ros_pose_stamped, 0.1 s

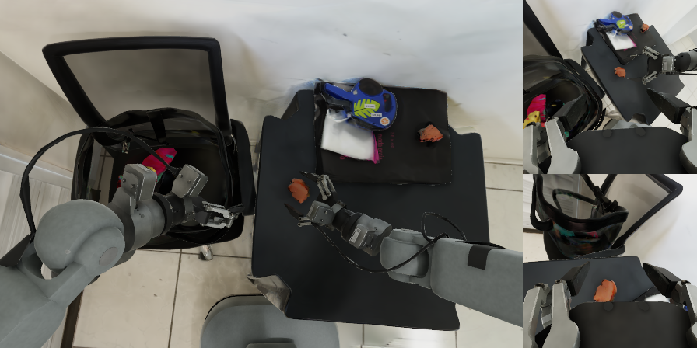R 472 -18 127, 55 65 -53, 83 -36 42, 92. L 433 142 255, 28 -53 -80, -51 -79 34, 100. Camera 345 87 894, 21 -3 -98, 1 -100 3
right_pose: {position: {x: 0.4718, y: -0.0181, z: 0.1267}, orientation: {x: -0.674, y: -0.558, z: -0.477, w: 0.085}}
right_gripper: {position: 0.0920}
left_pose: {position: {x: 0.4331, y: 0.1418, z: 0.2549}, orientation: {x: 0.922, y: -0.224, z: 0.210, w: 0.236}}
left_gripper: {position: 0.0996}

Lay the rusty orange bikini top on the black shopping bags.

right_pose: {position: {x: 0.4718, y: -0.0179, z: 0.1267}, orientation: {x: -0.674, y: -0.557, z: -0.478, w: 0.084}}
right_gripper: {position: 0.0922}
left_pose: {position: {x: 0.4353, y: 0.1565, z: 0.2604}, orientation: {x: 0.923, y: -0.222, z: 0.212, w: 0.232}}
left_gripper: {position: 0.1001}
